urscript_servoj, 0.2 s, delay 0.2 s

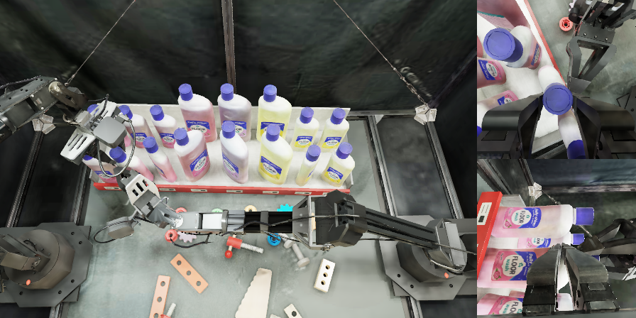R joints -5 59 -46 -100 34 16, 188 277 152, 61 78 -11, 8 8 99, 0. L joints 59 -15 25 -19 80 93, 216 273 185, -17 -30 -94, -89 46 1, 29. Camera -140 -20 875, 44 1 -90, -1 -100 -2
servoj([-0.0876, 1.0384, -0.8108, -1.7410, 0.5940, 0.2760]) # right
rq_move(255) # right
servoj([1.0375, -0.2567, 0.4300, -0.3344, 1.3983, 1.6301]) # left
rq_move(116) # left

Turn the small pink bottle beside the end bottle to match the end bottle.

servoj([-0.0871, 1.0426, -0.7934, -1.7462, 0.5941, 0.2737]) # right
servoj([1.0375, -0.2567, 0.4297, -0.3329, 1.3982, 1.6301]) # left
rq_move(255) # left
